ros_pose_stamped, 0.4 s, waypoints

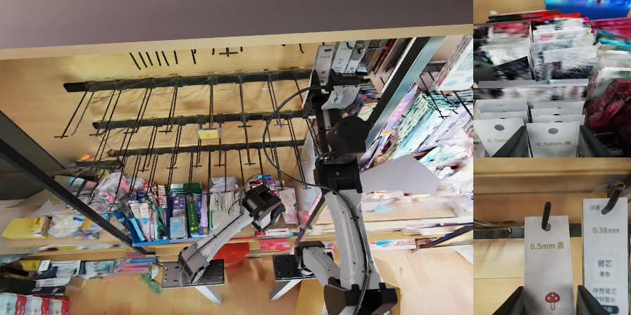R 321 -193 1040, 93 0 38, 0 -100 0, 38. L 373 -99 244, 84 3 -54, 3 -100 -1, 36. Camera -159 31 1420, 56 -1 -83, -6 -100 -2
right_pose: {position: {x: 0.3205, y: -0.1926, z: 1.0405}, orientation: {x: 0.557, y: -0.001, z: 0.830, w: 0.001}}
right_gripper: {position: 0.0377}
left_pose: {position: {x: 0.3734, y: -0.0990, z: 0.2442}, orientation: {x: -0.877, y: -0.012, z: -0.480, w: 0.010}}
left_gripper: {position: 0.0356}

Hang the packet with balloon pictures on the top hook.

right_pose: {position: {x: 0.3196, y: -0.1916, z: 1.0406}, orientation: {x: 0.557, y: 0.001, z: 0.830, w: -0.003}}
right_gripper: {position: 0.0446}
left_pose: {position: {x: 0.3745, y: -0.0991, z: 0.2454}, orientation: {x: -0.875, y: -0.014, z: -0.484, w: 0.006}}
left_gripper: {position: 0.0280}
